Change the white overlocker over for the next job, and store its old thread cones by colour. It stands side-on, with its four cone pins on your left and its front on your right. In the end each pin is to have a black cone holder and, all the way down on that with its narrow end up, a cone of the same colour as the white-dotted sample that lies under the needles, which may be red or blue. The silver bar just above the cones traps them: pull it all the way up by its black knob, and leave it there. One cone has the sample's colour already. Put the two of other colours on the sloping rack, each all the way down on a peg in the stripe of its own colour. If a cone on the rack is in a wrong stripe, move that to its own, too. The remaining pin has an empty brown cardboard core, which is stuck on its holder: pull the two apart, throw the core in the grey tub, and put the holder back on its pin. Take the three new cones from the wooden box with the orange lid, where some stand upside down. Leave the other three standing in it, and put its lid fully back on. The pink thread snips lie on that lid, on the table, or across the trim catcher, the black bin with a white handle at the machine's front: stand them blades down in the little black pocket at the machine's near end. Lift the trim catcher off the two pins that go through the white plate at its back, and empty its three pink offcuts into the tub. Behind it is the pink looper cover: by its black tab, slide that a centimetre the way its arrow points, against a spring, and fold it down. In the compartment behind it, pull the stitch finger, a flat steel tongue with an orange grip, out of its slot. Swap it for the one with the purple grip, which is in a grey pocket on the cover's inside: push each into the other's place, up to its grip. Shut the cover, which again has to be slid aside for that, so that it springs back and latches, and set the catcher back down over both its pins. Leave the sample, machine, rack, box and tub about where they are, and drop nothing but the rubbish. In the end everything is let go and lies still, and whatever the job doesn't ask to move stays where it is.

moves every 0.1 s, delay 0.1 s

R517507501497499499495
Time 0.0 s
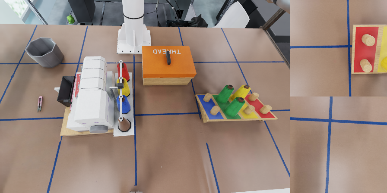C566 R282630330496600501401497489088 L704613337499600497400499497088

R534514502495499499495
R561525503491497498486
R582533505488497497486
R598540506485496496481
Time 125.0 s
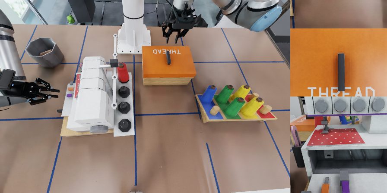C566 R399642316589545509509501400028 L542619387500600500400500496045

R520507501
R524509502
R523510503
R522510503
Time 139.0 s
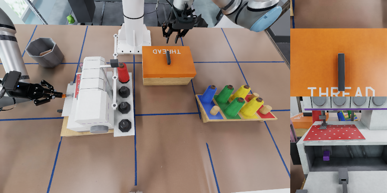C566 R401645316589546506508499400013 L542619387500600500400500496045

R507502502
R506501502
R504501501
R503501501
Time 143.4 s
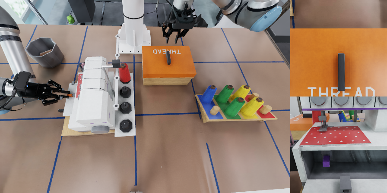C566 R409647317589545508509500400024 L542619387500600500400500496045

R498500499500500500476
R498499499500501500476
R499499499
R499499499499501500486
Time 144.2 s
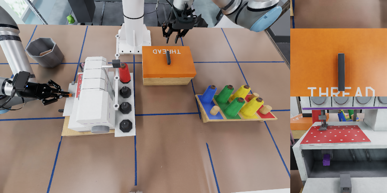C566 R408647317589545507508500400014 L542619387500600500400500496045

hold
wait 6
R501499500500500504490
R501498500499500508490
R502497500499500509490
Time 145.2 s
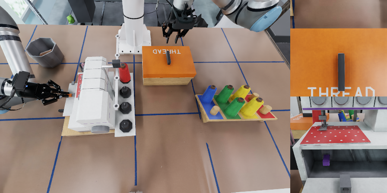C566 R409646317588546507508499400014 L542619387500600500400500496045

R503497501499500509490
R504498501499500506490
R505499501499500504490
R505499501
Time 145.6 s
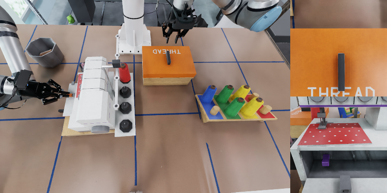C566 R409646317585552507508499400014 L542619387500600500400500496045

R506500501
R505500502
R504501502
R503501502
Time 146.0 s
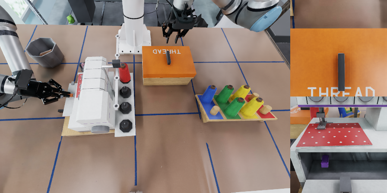C566 R410646317584553506508499400014 L542619387500600500400500496045

R502501501
R501501501
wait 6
R500500500501500500515
R500500500501500500515
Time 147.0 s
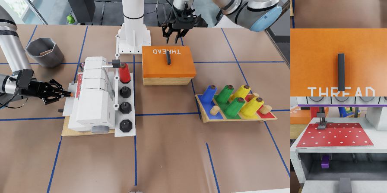C566 R411646317584553506508498400014 L542619387500600500400500496045

R500500500501500500515
R500500500500500500515
R488494496500500501510
R476488492500500503500
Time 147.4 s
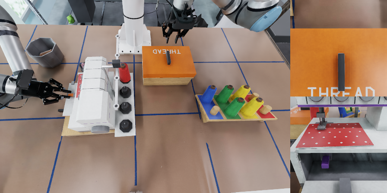C566 R411646317584553507508499400028 L542619387500600500400500496045

R465490476499500509500
R457494461499501514500
R457500449499501518500
R459505442499501521500
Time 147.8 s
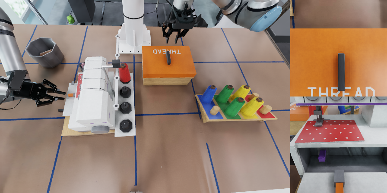C566 R404644313581558507508499400028 L542619387500600500400500496045

R465506446499500519500
R471506453499500517500
R480504468499500512500
R487502480499500508500
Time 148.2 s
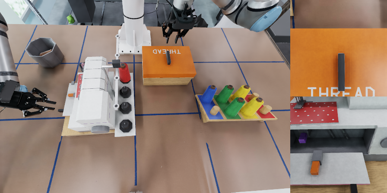C566 R396646300570571506508500400028 L542619387500600500400500496045

R493500489499500504500
R496499494
R497499497
R498499498
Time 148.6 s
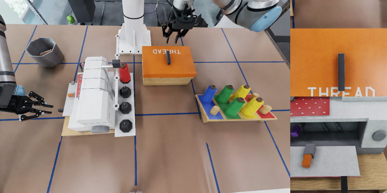C566 R394646296567574505508500400028 L542619387500600500400500496045

R498499499
hold
hold
hold
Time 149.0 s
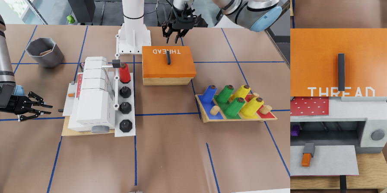C566 R393646296567574505508500400028 L542619387500600500400500496045

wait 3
R510511500
R520522500
R526529501
R530532502
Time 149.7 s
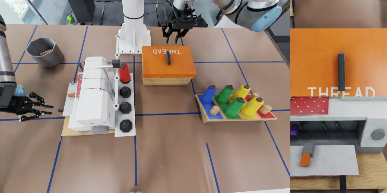C566 R395648296567574505508499400028 L542619387500600500400500496045

R526527497
R521521492
R514510488500500501500
R509501487500500503500
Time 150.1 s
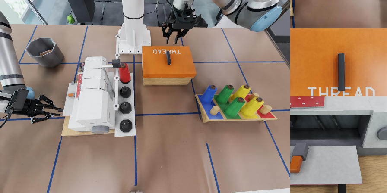C566 R400654295567574505508499400028 L542619387500600500400500496045

R507487489500500507500
R505476493500500510500
R506467496499500513500
R506462498499500515500
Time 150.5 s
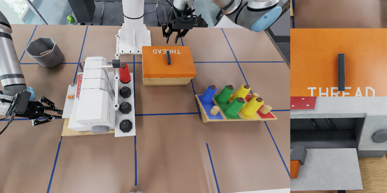C566 R403653293563577505508500400028 L542619387500600500400500496045

R510461500499500517500
R513461501498500517500
R517462502498500518500
R520463503498500518500
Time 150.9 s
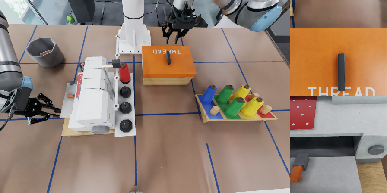C566 R405644292553585504508500400028 L542619387500600500400500496045

R523466503498500518500
R526469504498500518500
R530474505499499518500
R534476505499499518500
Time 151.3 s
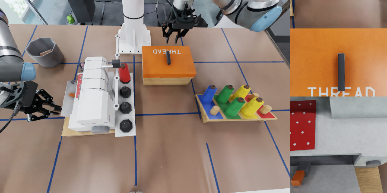C566 R410635292539592502507500400028 L542619387500600500400500496045

R534481505499499517500
R533484505499499516500
R530489505499499514500
R528492504499500512500
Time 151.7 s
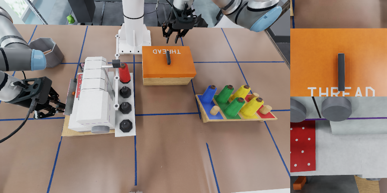C566 R418630293526597502508500400028 L542619387500600500400500496045

R526494504499500510500
R526496503499500509500
R525498503499499506500
R525499503500499504500
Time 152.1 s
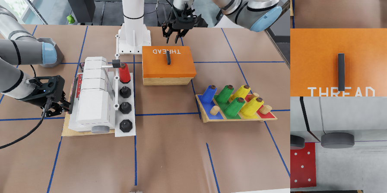C566 R424629294517599501507500400028 L542619387500600500400500496045

R520500503
R514500502
R507501507
R502501512
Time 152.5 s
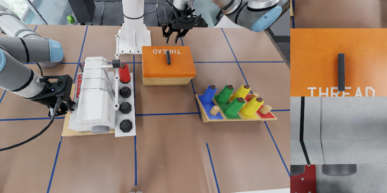C566 R428628295515599501508500400028 L542619387500600500400500496045

R499494515
R497487516
R488473512
R481461508
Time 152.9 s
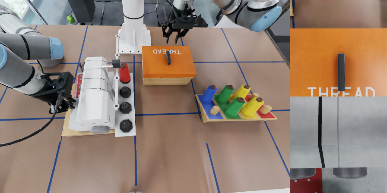C566 R428627297514599501508500400028 L542619387500600500400500496045

R474457503
R470457501
R476469500
R483479500
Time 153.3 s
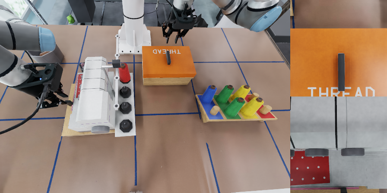C566 R423618299514599501508500400028 L542619387500600500400500496045

R490489500
R495495501
R497498501
R498499501
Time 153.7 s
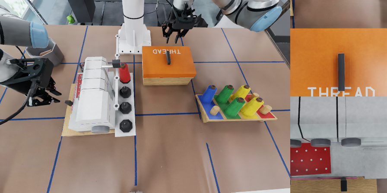C566 R420614298514599501508500400028 L542619387500600500400500496045

hold
hold
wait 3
R499501519497507498500
R498502539495514496500
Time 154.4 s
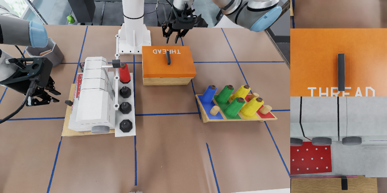C566 R419614299514599501508500400028 L542619387500600500400500496045

R496506567492523493500
R496510589490530491500
R494515604489534488500
R494518612488537486500
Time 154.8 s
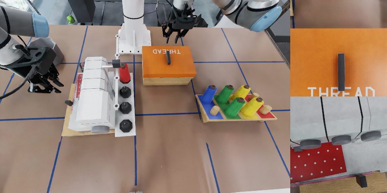C566 R418615312518598493492494401028 L542619387500600500400500496045

R494524615488537484500
R494528615488537482500
R494534613489536481500
R494539611490535479500
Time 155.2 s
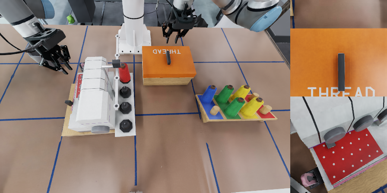C566 R416623339524594476461486409028 L542619387500600500400500496045

R494545608491534478506
R493550606492533477506
R493554602492531477510
R493556600493530477510
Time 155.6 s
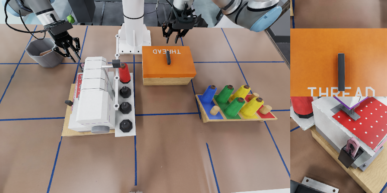C566 R415634366530587460435488425031 L542619387500600500400500496045

R492551585494525480507
R493544572495520483506
R495530550496513488500
R497519532498508492500
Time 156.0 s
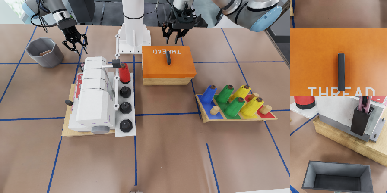C566 R413647386533579449419497442039 L542619387500600500400500496045

R498511518499504496500
R499506509
R499503505
R499502503
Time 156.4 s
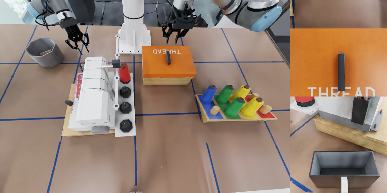C566 R413650392534577446416500446040 L542619387500600500400500496045

R499502502
hold
hold
hold
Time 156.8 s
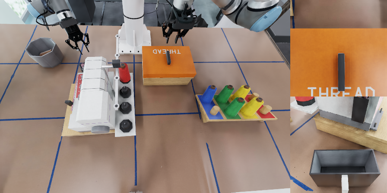C566 R413651393534577446416500447040 L542619387500600500400500496045

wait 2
R505508492
R510517484499501500500
R513521481
R514524480
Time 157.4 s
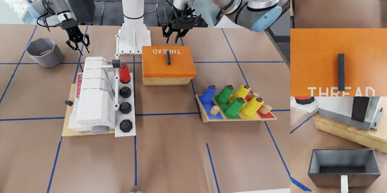C566 R413653391534577446416500446040 L542619387500600500400500496045

R513523481
R512521483
R509515487
R507510491
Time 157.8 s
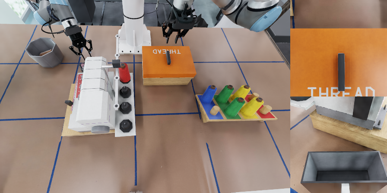C566 R416658387534576445415499447040 L542619387500600500400500496045

R505505495500500499460
R503502497500500499460
R502501499500500499460
hold
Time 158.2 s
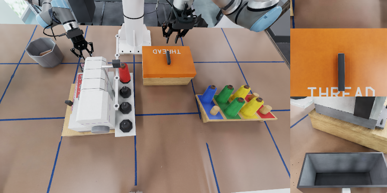C566 R417660385534576445415499447034 L542619387500600500400500496045

R501500500500500499472
R501499500500500500486
R501499500500500500487
R500499500500500500487
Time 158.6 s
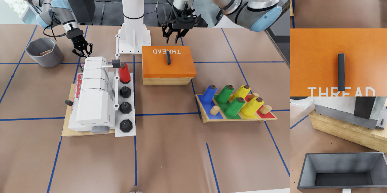C566 R417660385534576445415500447013 L542619387500600500400500496045

hold
R499482499
R497464498500499500490
R485444489501493501490
R472430482502487503490
R456430469504479504490
